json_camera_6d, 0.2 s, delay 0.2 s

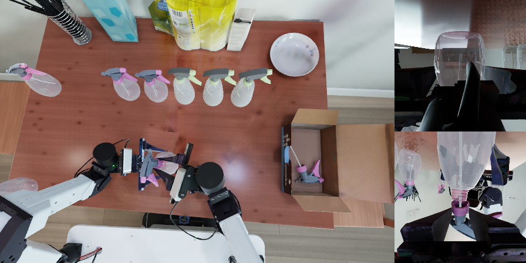R -110 95 556, -89 -26 36, -30 95 -5, 29. L -111 108 654, 98 0 19, -3 -98 18, 77. Camera 713, -6 -19 -98
{"right": {"position": [-0.110, 0.095, 0.556], "rotation": [0.333, 0.151, 0.931, -0.297, 0.954, -0.049], "gripper": 0.029}, "left": {"position": [-0.111, 0.108, 0.654], "rotation": [-0.192, 0.182, 0.964, -0.031, -0.983, 0.180], "gripper": 0.077}}

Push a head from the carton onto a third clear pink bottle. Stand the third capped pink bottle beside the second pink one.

{"right": {"position": [-0.112, 0.094, 0.565], "rotation": [0.424, 0.106, 0.899, -0.277, 0.961, 0.017], "gripper": 0.000}, "left": {"position": [-0.112, 0.110, 0.660], "rotation": [-0.207, 0.202, 0.957, -0.039, -0.979, 0.198], "gripper": 0.036}}
